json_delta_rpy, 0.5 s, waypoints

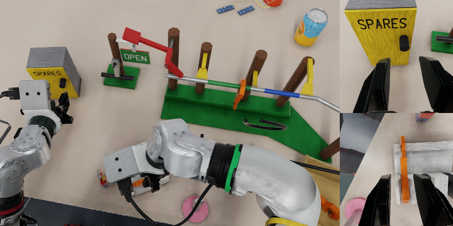R 219 25 77, -18 28 -94, 85 53 -1, 25. L 344 254 106, 87 24 -42, 27 -96 0, 32. Camera 75 -59 662, 45 10 -89, 22 -97 0

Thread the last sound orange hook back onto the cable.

{"right": {"position": {"x": -0.9, "y": 9.6, "z": 1.9}, "rotation": {"roll": 0.6, "pitch": -0.5, "yaw": 2.7}, "grip": 0.31}, "left": {"position": {"x": 0.0, "y": 0.1, "z": -0.1}, "grip": 0.39}}
